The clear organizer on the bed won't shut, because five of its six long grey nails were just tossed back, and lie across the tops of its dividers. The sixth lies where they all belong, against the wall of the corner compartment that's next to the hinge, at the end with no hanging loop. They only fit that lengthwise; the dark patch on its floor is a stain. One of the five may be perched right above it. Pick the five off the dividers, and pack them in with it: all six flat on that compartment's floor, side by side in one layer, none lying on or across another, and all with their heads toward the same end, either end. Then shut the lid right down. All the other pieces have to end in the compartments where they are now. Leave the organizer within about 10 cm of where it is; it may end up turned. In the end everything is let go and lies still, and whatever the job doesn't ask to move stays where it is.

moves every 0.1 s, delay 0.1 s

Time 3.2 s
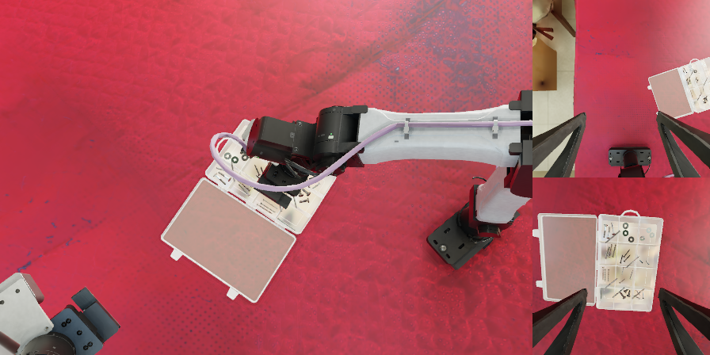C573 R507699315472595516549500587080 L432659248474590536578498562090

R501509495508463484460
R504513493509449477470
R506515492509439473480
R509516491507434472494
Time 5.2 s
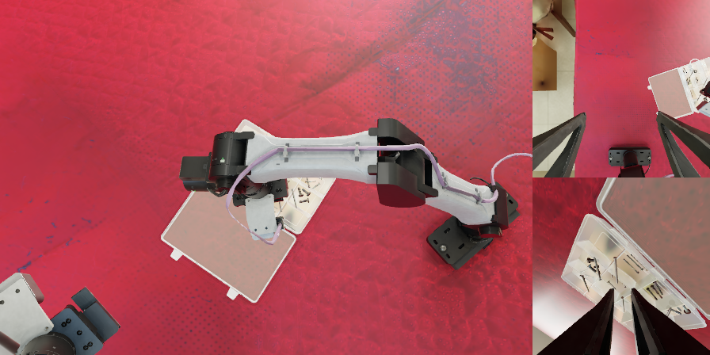C573 R505717308525596509404526488021 L432659248474590536578498562090

R515503494496499493500
R511503496497499495500
R506502498498500497500
R502500499
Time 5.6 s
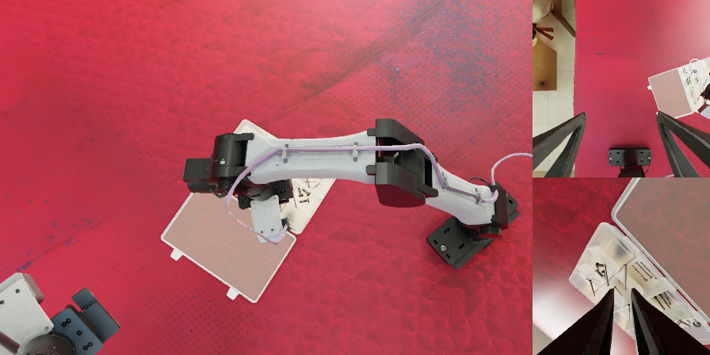C573 R508718307530595506406531486021 L432659248474590536578498562090

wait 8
R499503500
R498506500
R498510500
R498512499
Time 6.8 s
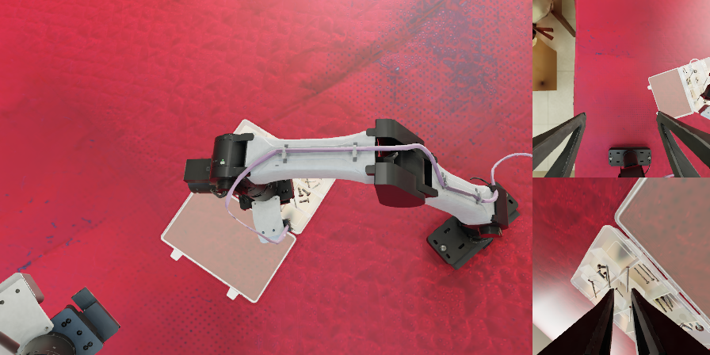C573 R509718306532595505406532485021 L432659248474590536578498562090

R498513499
R497513499
R497512499
R497513499
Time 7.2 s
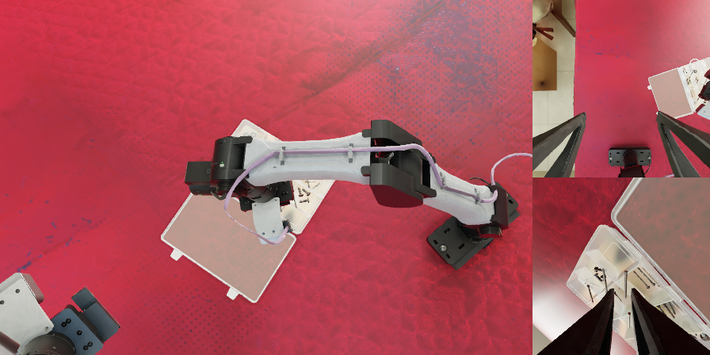C573 R509721306532594505407533485021 L432659248474590536578498562090

R498510498
R498507499
R497504499
R497503499
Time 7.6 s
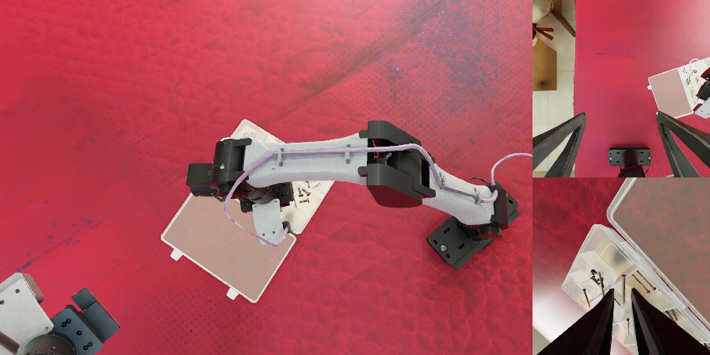C573 R509723306532595505407533485021 L432659248474590536578498562090

R498503499
R498503499
R498503499
R499501499
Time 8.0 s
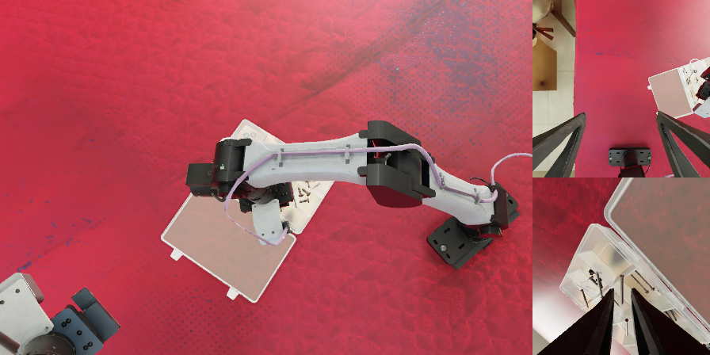C573 R508724306532595505406532485021 L432659248474590536578498562090

hold
hold
hold
hold
R500500500500500500480
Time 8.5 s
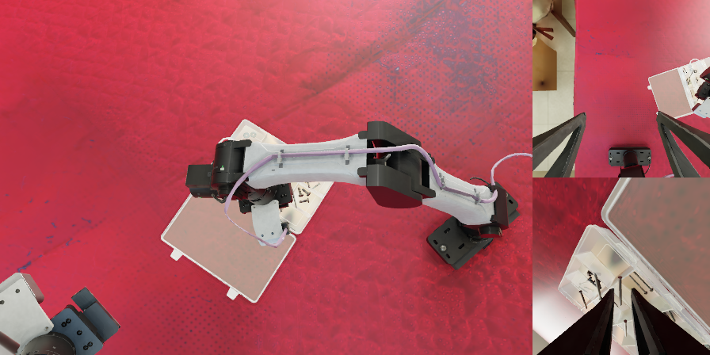C573 R508724306531595505406532485021 L432659248474590536578498562090

R500500500500500500480
R496501499500500502494
R494502499
R494502499
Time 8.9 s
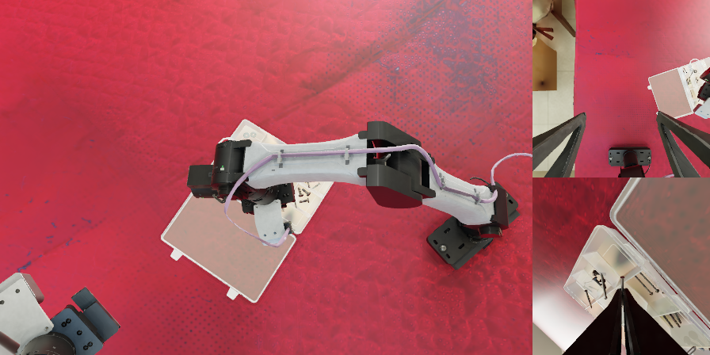C573 R510724306534594506407534486002 L432659248474590536578498562090

R494502499
R494492499
R494483499
R495468498501508504499
R498454497503516505499
R507459494506534506499
R515467492509549507499
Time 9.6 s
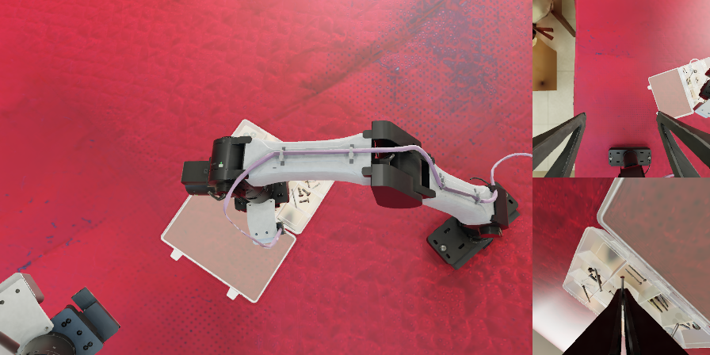C573 R506720305528596504404528495002 L432659248474590536578498562090

R517474491510561509499
R510479491510567512499
R504483491509571513499
R501485491507573514499
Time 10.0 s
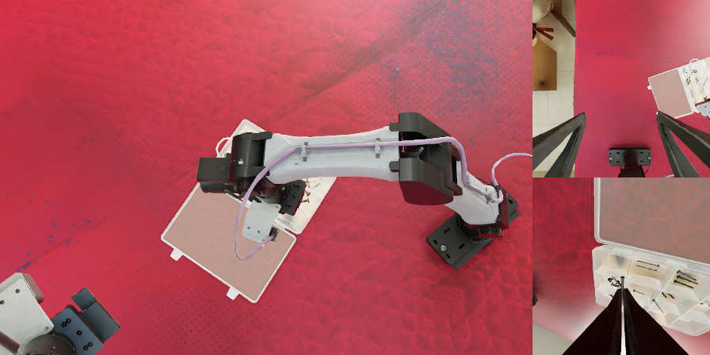C573 R512716303524597500415521548002 L432659248474590536578498562090

R499486491505574513499
R498485491503574513499
R497485491501575512499
R497485492499575511499
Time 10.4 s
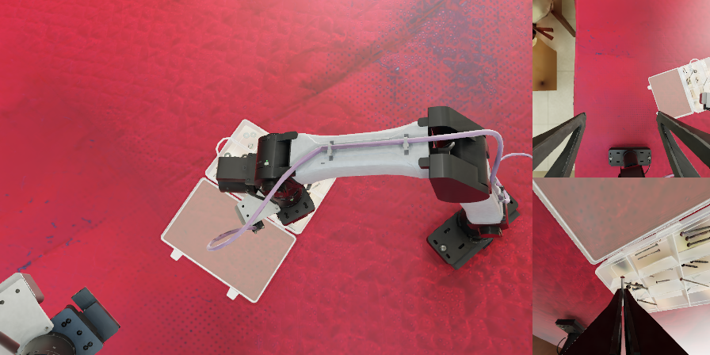C573 R515716300513599494465510593002 L432659248474590536578498562090

R497487492496575510499
R496489492494575509499
R494500494495557508499
R491509496497540507499
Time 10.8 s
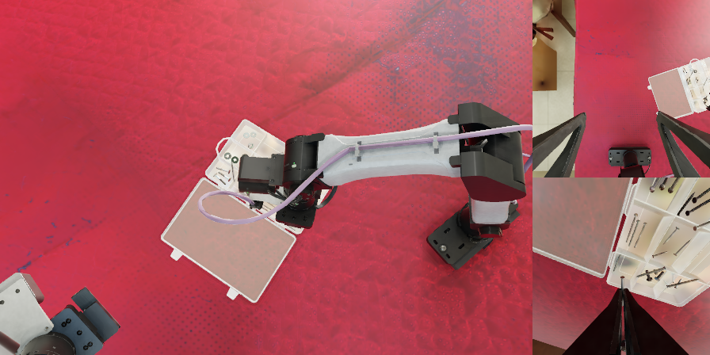C573 R518716296502599488532511594002 L432659248474590536578498562090

R489511498498523506499
R489508499499513506499
R489501500500506505499
R492498501501503504499
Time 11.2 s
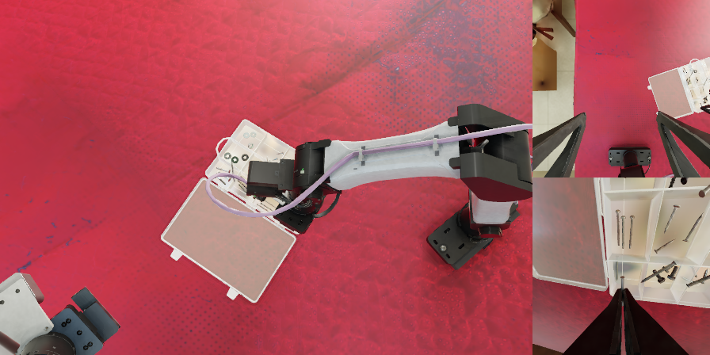C573 R517721295495599486554514583002 L432659248474590536578498562090

R495496501501502502499
R497497501
R499497502
R499497502
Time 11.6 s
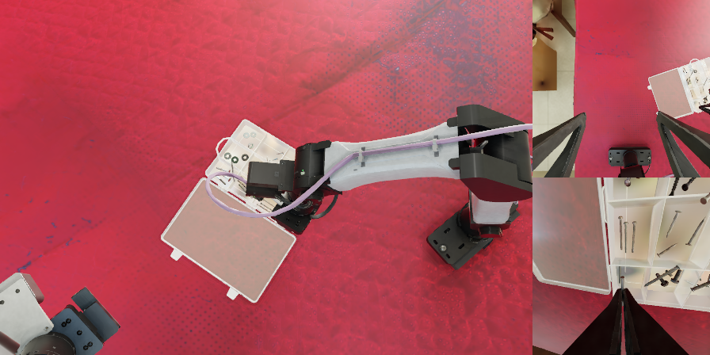C573 R515722295493599486555515582002 L432659248474590536578498562090

R499497502
R499497502
R499497502
R499497502
R499497501
R499497501
R499497501
R499497501
R499497501
R499498501
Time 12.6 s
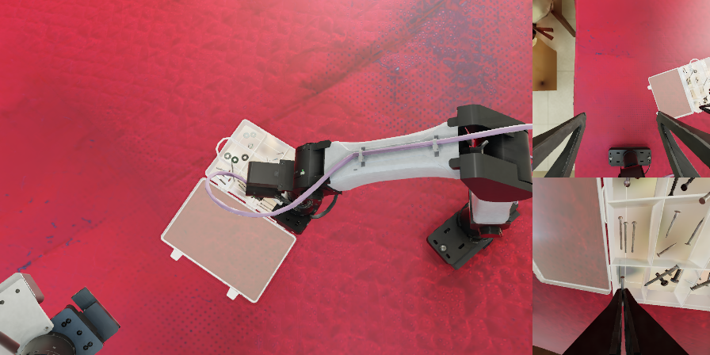C573 R515721295493599486556515582002 L432659248474590536578498562090

R499498501
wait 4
R499503500
R499506500
R498510500
R498514499
R499517499
R502520499
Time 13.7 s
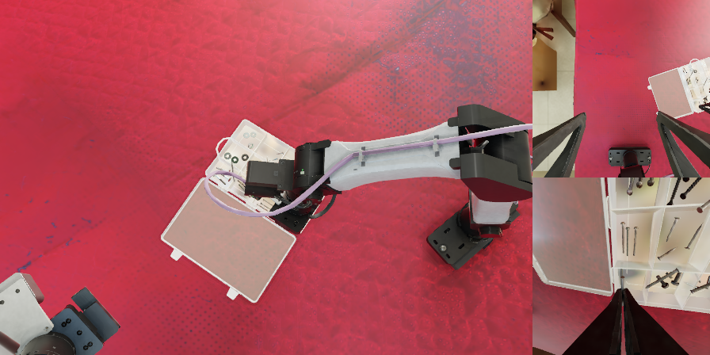C573 R514721295491599486555516582002 L432659248474590536578498562090

R504520499
R505522499
R505522499
R506522498500499497499
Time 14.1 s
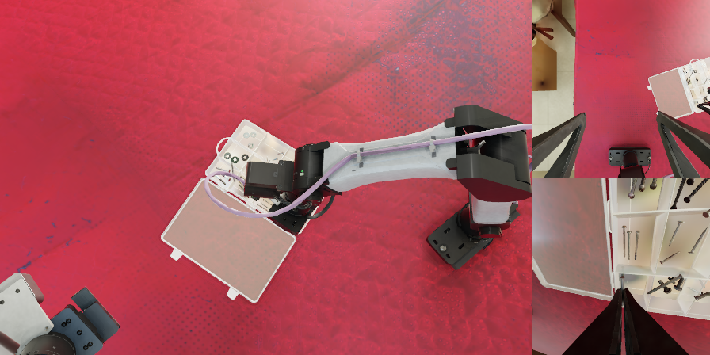C573 R513723295490599487555517582002 L432659248474590536578498562090

R506519498500499497499
R505517498
R506516498500499497499
R506516498500499497499
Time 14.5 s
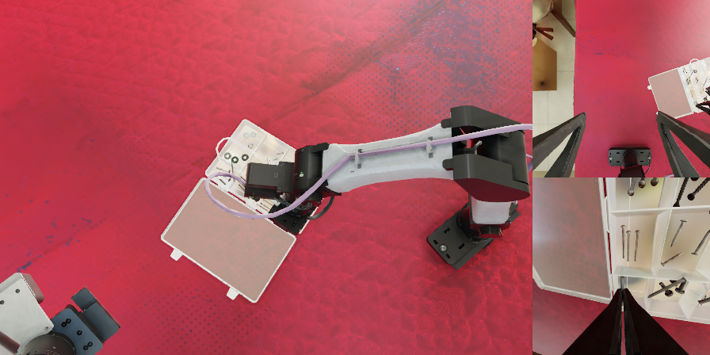C573 R513724295490599487555517582002 L432659248474590536578498562090

R506516498500499497499
R507516498500500496499
R506516499500500497499
R507516498500500497499
R504511499
R503507499500500499499
R501502499
R500498500500500500499
R501494499
R501491499500500499499
R504491499500500498499
R505491498500499497499
R504493498
R502493498
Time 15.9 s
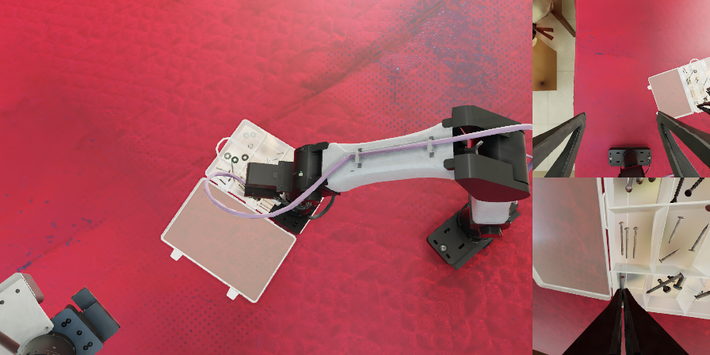C573 R514723295492599487556515582002 L432659248474590536578498562090

R501494498
R500494498
R499494498
R499494498
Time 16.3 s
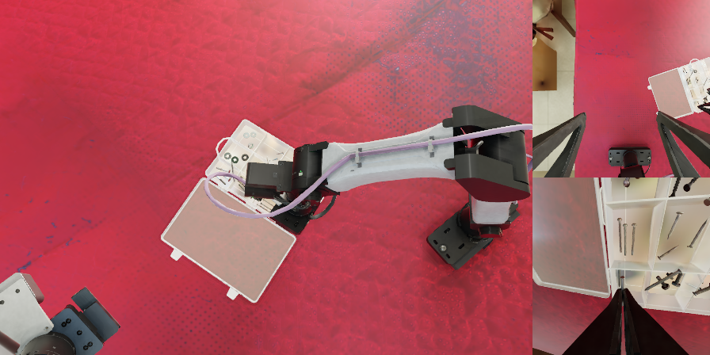C573 R515723295494599487556515582002 L432659248474590536578498562090

R498495499
R499496500
R499496500
R499497500
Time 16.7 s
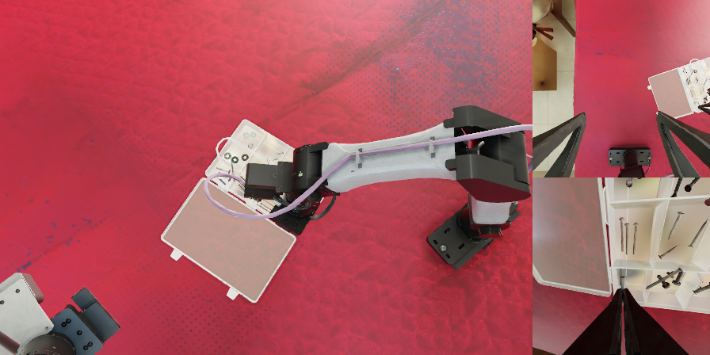C573 R515722295493599487555515582002 L432659248474590536578498562090

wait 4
R500502500
R500503500
R500505500
R500507500
R500509500
R501511500
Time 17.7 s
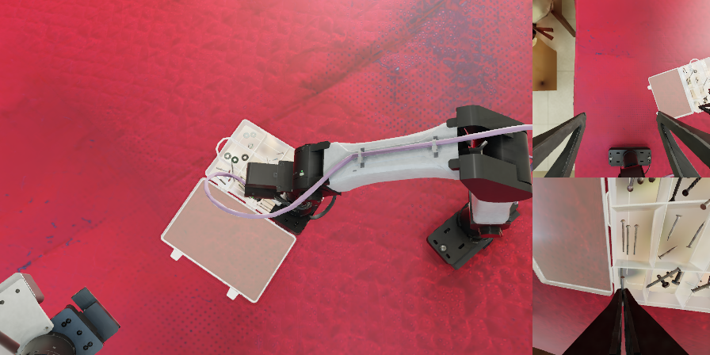C573 R514721295492599487555515582002 L432659248474590536578498562090

R502513500
R503516500
R504519500
R504521500
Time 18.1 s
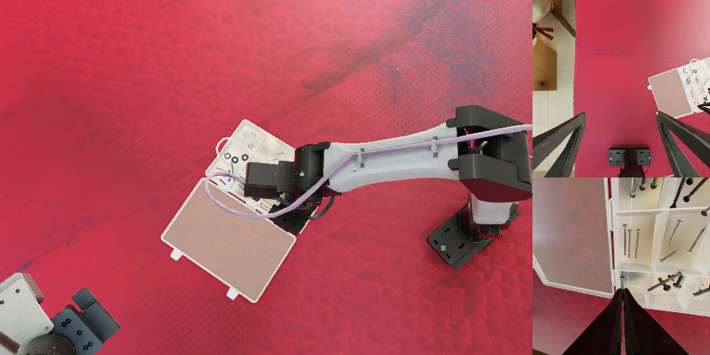C573 R513722295491599487555516582002 L432659248474590536578498562090

R505521500
R505521500499500497499
R506523500499500496499
R506522500499500496499
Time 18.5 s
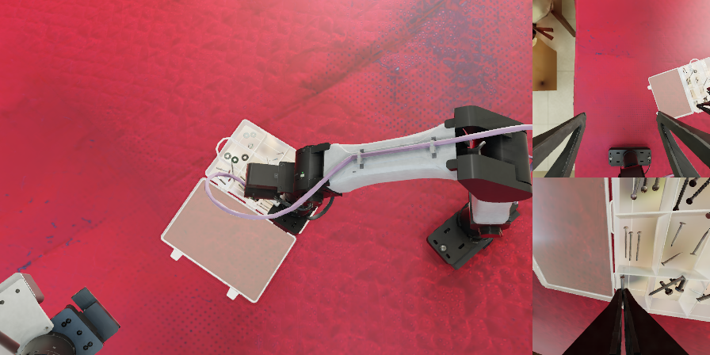C573 R513723295489599487555517582002 L432659248474590536578498562090

R507520499499500496499
R507518500499500496499
R507516500499500496499
R507516500499500496499
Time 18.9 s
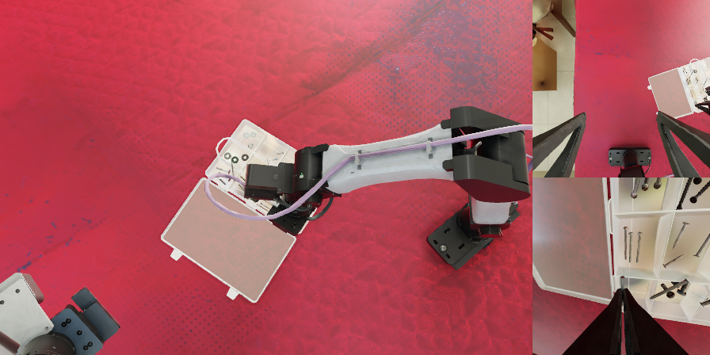C573 R513724295489599487555517582002 L432659248474590536578498562090

R507516500499500496499
R508516499499500496499
R508516499499500495499
R506511500500500497499
R503506500500500498499
R502502500500500499499
R500497500500500500499
R501496500
R502494500
R505494499
R507494499500501499499
R507494499
R507494499
R507494499
R506494500
R506494500
R506494500
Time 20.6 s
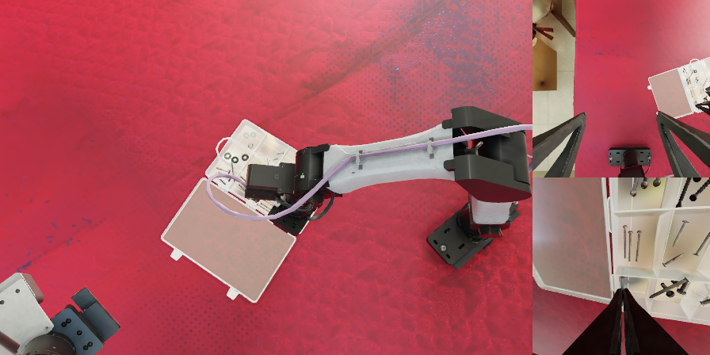C573 R513724295489599487555517582002 L432659248474590536578498562090

R504495500
R501495500
R499497500
hold
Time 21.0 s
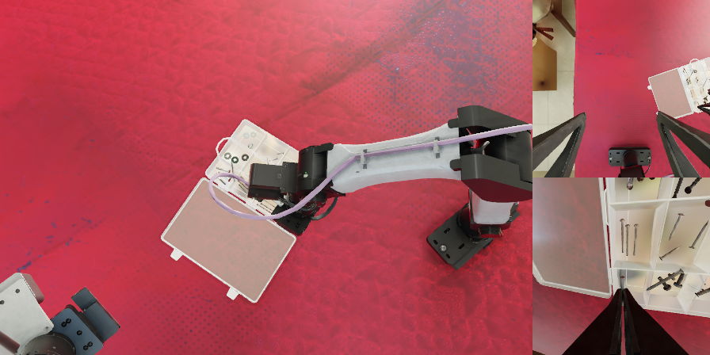C573 R515723295490599487555516582002 L432659248474590536578498562090

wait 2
R498502500
R498503500
R498506500
R498509500500499499499
R498509500
R498511500
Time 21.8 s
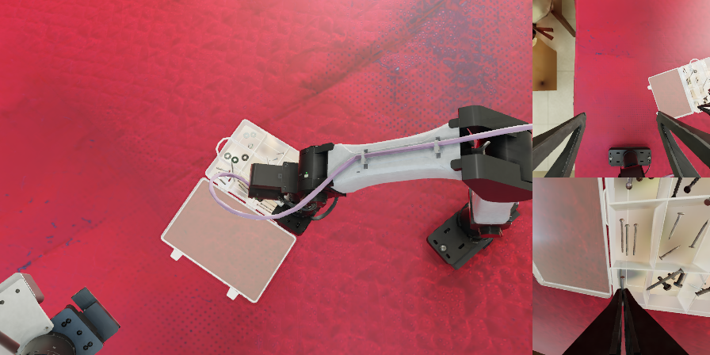C573 R515723295490599487555517582002 L432659248474590536578498562090

R498514500
R498514500
R499517500500499497499
R499519500500499496499
R500518500500499496499
